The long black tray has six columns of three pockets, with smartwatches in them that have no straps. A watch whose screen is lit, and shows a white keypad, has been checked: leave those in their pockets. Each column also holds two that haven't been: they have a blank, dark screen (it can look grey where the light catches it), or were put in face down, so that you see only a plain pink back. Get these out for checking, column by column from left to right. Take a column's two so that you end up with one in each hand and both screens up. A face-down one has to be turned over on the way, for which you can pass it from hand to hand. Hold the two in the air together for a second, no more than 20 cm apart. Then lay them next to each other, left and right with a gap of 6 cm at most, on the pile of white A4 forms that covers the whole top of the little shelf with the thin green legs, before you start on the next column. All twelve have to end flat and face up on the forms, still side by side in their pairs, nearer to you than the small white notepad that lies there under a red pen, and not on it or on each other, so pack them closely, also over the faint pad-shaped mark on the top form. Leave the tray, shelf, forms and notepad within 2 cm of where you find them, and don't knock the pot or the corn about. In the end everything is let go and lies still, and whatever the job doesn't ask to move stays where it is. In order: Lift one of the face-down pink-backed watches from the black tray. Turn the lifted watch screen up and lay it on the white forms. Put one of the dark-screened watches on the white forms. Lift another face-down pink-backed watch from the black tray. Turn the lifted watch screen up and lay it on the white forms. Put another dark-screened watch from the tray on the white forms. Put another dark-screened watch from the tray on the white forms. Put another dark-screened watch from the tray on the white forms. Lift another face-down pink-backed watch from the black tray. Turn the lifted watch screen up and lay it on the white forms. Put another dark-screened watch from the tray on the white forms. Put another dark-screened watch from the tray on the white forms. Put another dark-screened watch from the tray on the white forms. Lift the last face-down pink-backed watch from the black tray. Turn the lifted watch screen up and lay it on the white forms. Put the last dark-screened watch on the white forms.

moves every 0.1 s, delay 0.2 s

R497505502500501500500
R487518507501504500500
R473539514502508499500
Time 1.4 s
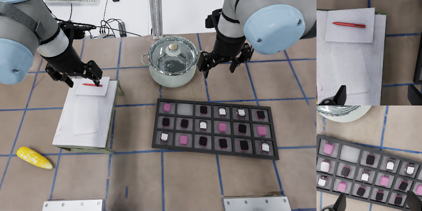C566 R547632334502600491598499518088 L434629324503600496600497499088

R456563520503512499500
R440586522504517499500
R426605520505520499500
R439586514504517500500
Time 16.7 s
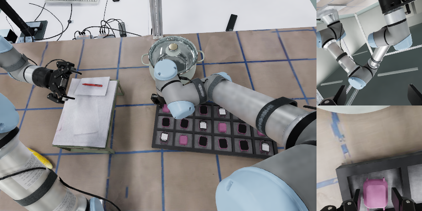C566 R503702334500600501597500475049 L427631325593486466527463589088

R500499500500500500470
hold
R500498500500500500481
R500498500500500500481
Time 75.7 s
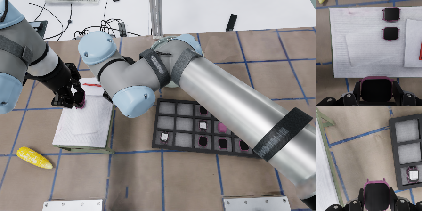C566 R467652314500600500597500476038 L429631313500600500506500600051

L489569533
L484598541
L482611540
L484600531
L488573520
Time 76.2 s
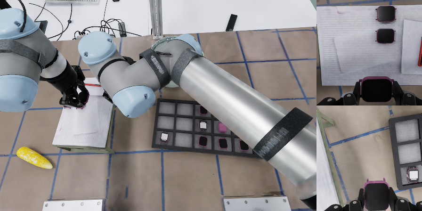C566 R467652314500600500597500476038 L427644320500600500506500600051

L492545511
L496525505
L498512502
L499506501
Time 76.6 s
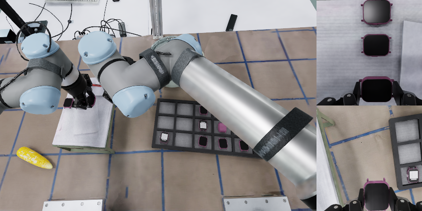C566 R467652314500600500597500476038 L424663326500600500506500600051

L499503500
hold
hold
hold
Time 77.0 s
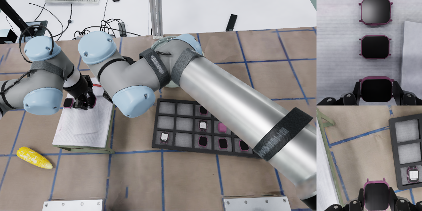C566 R467652314500600500597500476038 L423665326500600500506500600051

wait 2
L500503500
L500507500
L499509500
L499511500
L500512500
L500512500
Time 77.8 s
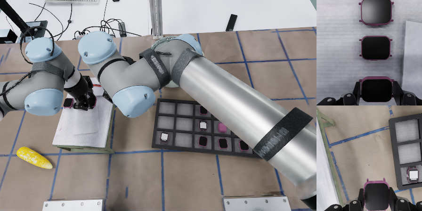C566 R467652314500600500597500476038 L423667326500600500506500600051

L500511500
L500509500
L500507500500500500514
L500504500500500500506
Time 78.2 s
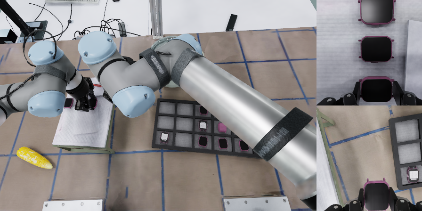C566 R467652314500600500597500476038 L423669326500600500506500600051

L500503500500500500506
L500502500500500500507
hold
hold
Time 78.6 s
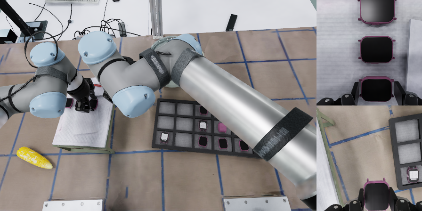C566 R467652314500600500597500476038 L423671326500600500506500600056

L500493500
L500486500
L496476500
L492466501
L475454500501500500493
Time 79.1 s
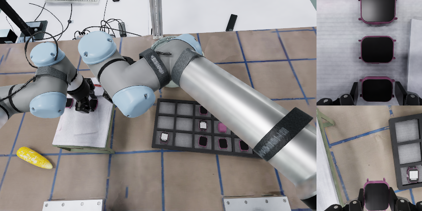C566 R467652314500600500597500476038 L423670326500600499506501600057

L460445500501500500493
L447443499501500500493
L440444498
L444453498
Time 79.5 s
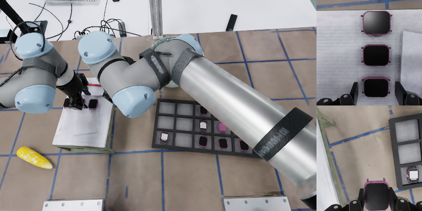C566 R467652314500600500597500476038 L418661326500600500506500600054

L451461498
L465473498
L478482499
L488489499
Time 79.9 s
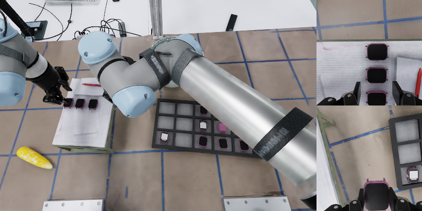C566 R467652314500600500597500476038 L405650325500600500506500600050

L494493500
L497496500
L499497500
L500498500
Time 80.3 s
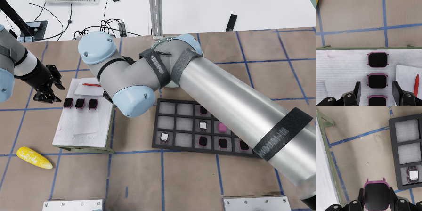C566 R467652314500600500597500476038 L401647325500600500506500600050

hold
hold
hold
hold
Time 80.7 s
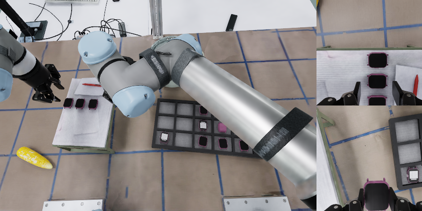C566 R467652314500600500597500476038 L401646325500600500506500600050

R491502505500499500490
R469509516500495500490
R441519529500490500490
R416530537500486500490
R406538538500484500490
R416537531500485500490
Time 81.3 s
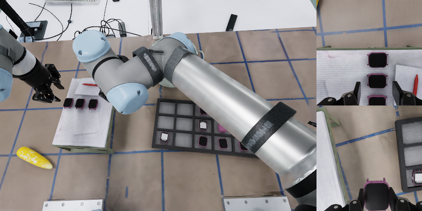C566 R461654318500600500598500479038 L401646325500600500506500600050

R439529520500489500490
R462519511500493500490
R480511505500496500490
R490505502
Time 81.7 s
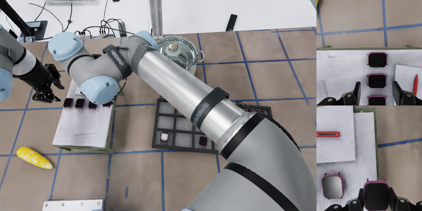C566 R441662325500600500600500491038 L401646325500600500506500600050

R496502500
R498501500
hold
hold
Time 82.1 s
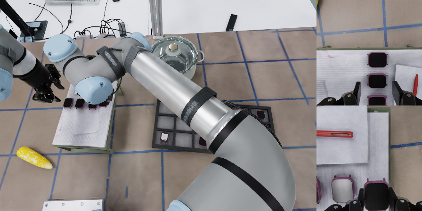C566 R437664326500600500600500493038 L401646325500600500506500600050

hold
R502499499
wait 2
R501498500
R500498501
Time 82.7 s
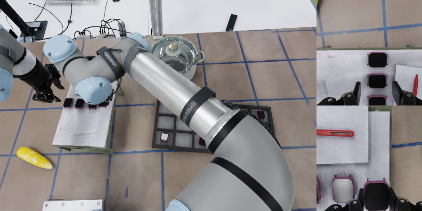C566 R437665326500600500600500494038 L401646325500600500506500600050

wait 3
R500503500
R500507500
R500510500
R501513499
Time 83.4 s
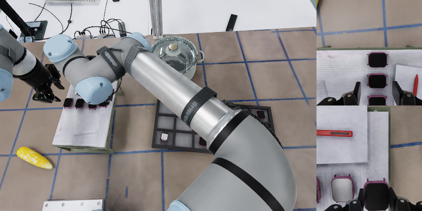C566 R437664326500600500600500493038 L401646325500600500506500600050

R501514499
R501515499
R500514499
R500513499
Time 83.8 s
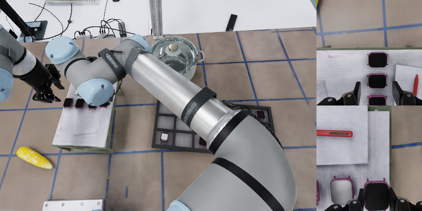C566 R437666326500600501600500493038 L401646325500600500506500600050

R500511499499500499514
R501509499499500499505
R501507499499500500505
R501506499499500500505
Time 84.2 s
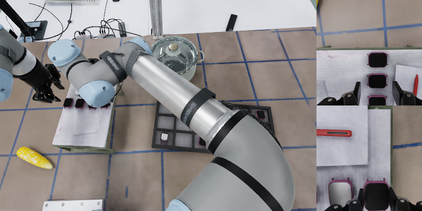C566 R437668326500600501600500493038 L401646325500600500506500600050

R501505499
R500504499
R500496499
R500489499
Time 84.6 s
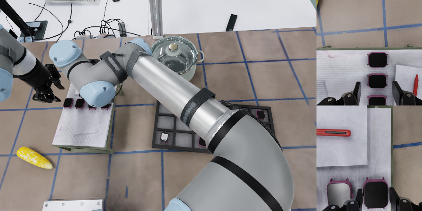C566 R437669326500600500600500493043 L401646325500600500506500600050

R500471499500500499506
R500453500500500499506
R500457500501500500506
R500465500501500500506
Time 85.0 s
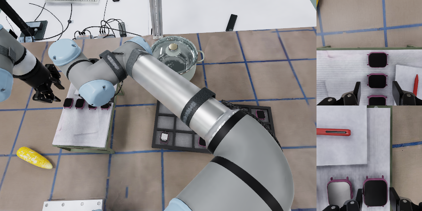C566 R438667326500600499600500493043 L401646325500600500506500600050

R500478500
R500487500
R500492500
R500494499
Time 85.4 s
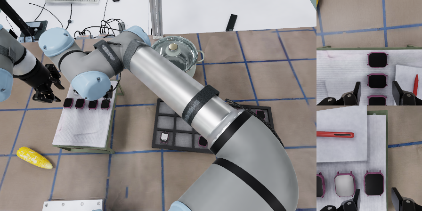C566 R438659326500600500600500493049 L401646325500600500506500600050

R499495499
R499497499
hold
hold
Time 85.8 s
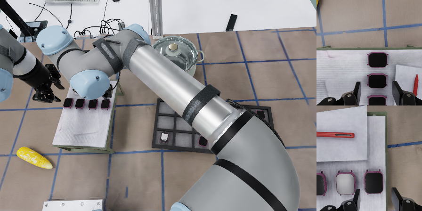C566 R438658326500600500600500493049 L401646325500600500506500600050

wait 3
R505503504
R519508512
R540515524
R567523537
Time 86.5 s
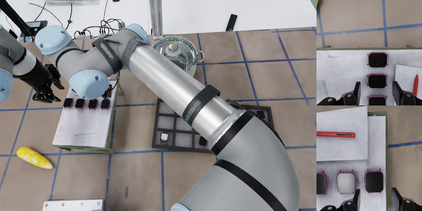C566 R438657326500600500600500493049 L401646325500600500506500600050

R595532545
R621540549
R601533537
R616538532
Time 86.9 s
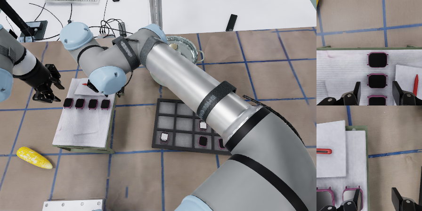C566 R451662334500600500600500493049 L401646325500600500506500600050

R629543523
R605535516
R621541508
R629544496
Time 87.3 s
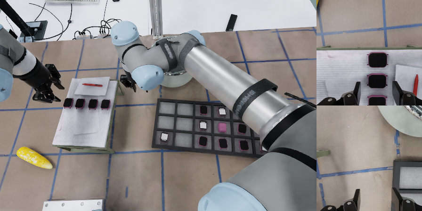C566 R479671343500600500600500493049 L401646325500600500506500600050

R604535494
R612538483
R612539473
R612540464
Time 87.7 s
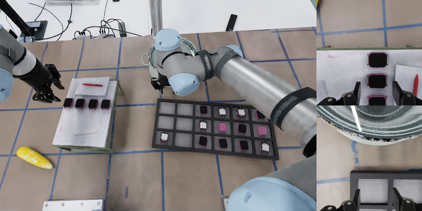C566 R508681344500600500600500493049 L401646325500600500506500600050

R605539459
R588534459
R565525466
R542517476
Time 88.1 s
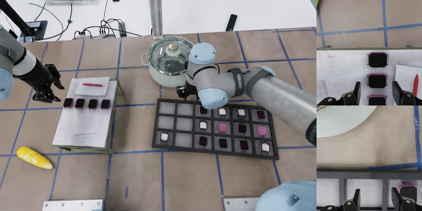C566 R534690337500600500600500493049 L401646325500600500506500600050

R524510486
R512505492
R506503496
R503501498
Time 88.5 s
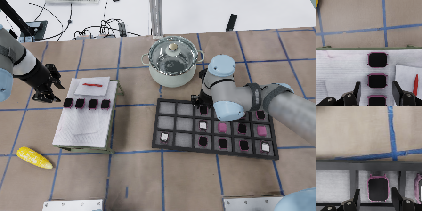C566 R546695331500600500600500493049 L401646325500600500506500600050

hold
hold
hold
hold
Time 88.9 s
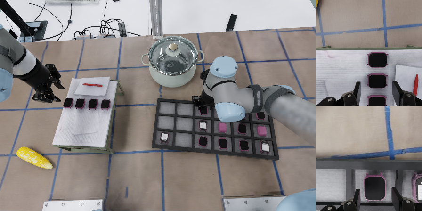C566 R547695330500600500600500493049 L401646325500600500506500600050

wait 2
R499504500
R499508500500499500500
R499513500
R499518499
R499520499
R499520499
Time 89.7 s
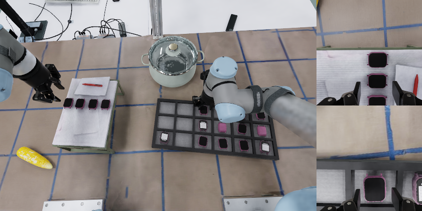C566 R547696330500600500600500494049 L401646325500600500506500600050

R499516499
R499512499
R499508499
R499505499
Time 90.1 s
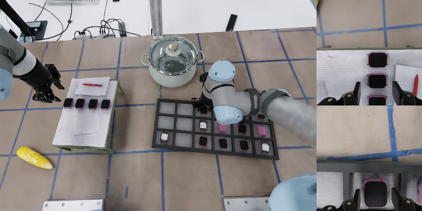C566 R547700330500600500600500494049 L401646325500600500506500600050

R499504499499500500470
R500502499499500500470
R500502500500500500470
R500500500
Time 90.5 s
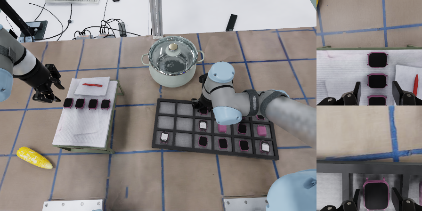C566 R547702330500600500600500494049 L401646325500600500506500600050

R500500500500500500481
R500499501500500500481
R500492500500500500481
R500484500
R502474497
R504466494
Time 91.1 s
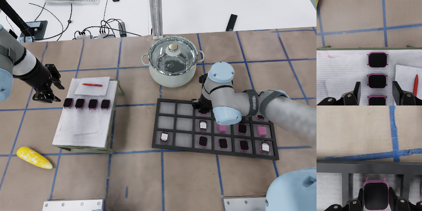C566 R547702330500600500600500494038 L401646325500600500506500600050

R511455481
R519446469
R526441456
R531440447
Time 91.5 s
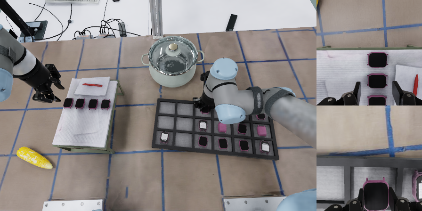C566 R548695328500600500600500494038 L401646325500600500506500600050

R534441440
R527456452
R528457450
R529458448
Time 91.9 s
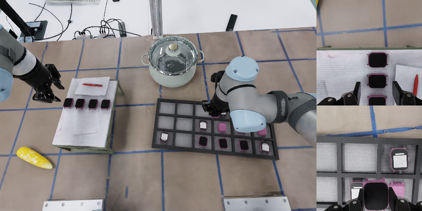C566 R555680317500600500600500494038 L401646325500600500506500600050

R533454442
R536452437
R538450433
R529463448
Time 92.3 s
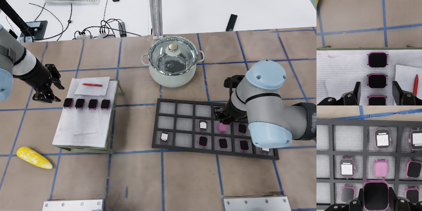C566 R562670305500600500600500494038 L401646325500600500506500600050

R527465450
R526467452
R524470456
R522473460
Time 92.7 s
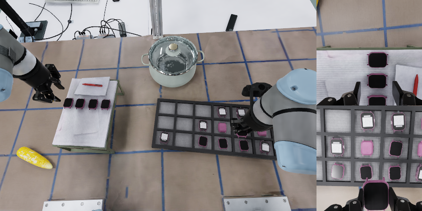C566 R570659291500600500600500494038 L401646325500600500506500600050

R515481471
R510488481
R505494489
R503497494
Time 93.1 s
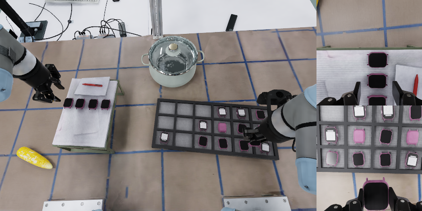C566 R575653282500600500600500494038 L401646325500600500506500600050

R501499497
hold
hold
hold
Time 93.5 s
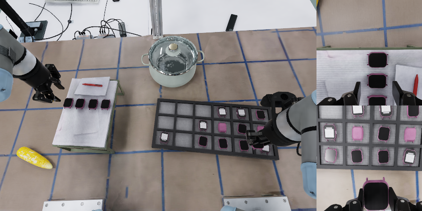C566 R576652280500600500600500494038 L401646325500600500506500600050

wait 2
L505501502500502500500
L521506509500509500500
L545513517500518500500
L577523526499530500500
L611533530499542500500
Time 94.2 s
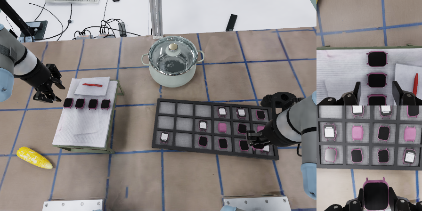C566 R576652280500600500600500494038 L402646326500600500508500600050

L596529524499536500500
L621537520500544500500
L646545510500551500500
L622538505500542500500
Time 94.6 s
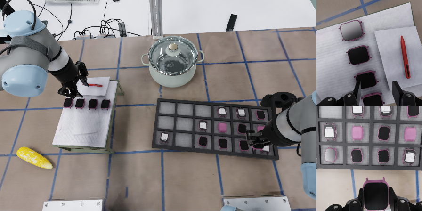C566 R576652280500600500600500494038 L423653332500600500536500593050

L649547493500550500500
L612536491500537500500
L638545476500546500500
L605535478500535500500
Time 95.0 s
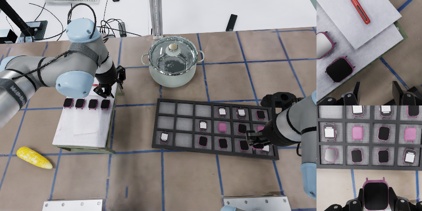C566 R576652280500600500600500494038 L455662335500600500568500574050

L633546460500544500500
L602536466500534500500
L625546447500542500500
L595535456500532500500
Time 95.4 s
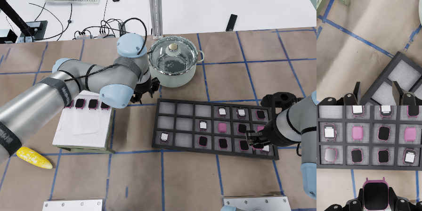C566 R576652280500600500600500494038 L484672329500600500588500547050

L612544438500539500500
L584534450500529500500
L595540434500534500500
L596542426500535500500
